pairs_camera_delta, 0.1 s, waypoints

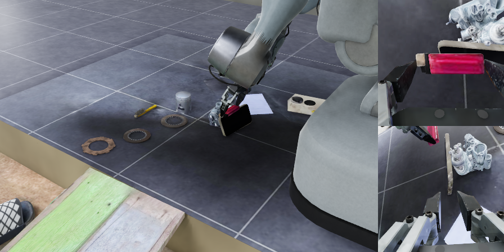R 238 -160 1481, -34 91 -25, -68 -6 73, 24. L 132 -51 1352, -26 70 66, 64 -39 67, 85. Camera 734, 0 -87 -50

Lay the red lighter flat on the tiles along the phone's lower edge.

R: position x=+0 y=+0 z=+0 rotation rx=+0.7 ry=+0.4 rz=-0.3 grip=+1 | L: position x=+28 y=+2 z=+4 rotation rx=-0.3 ry=-2.1 rz=-0.9 grip=-41
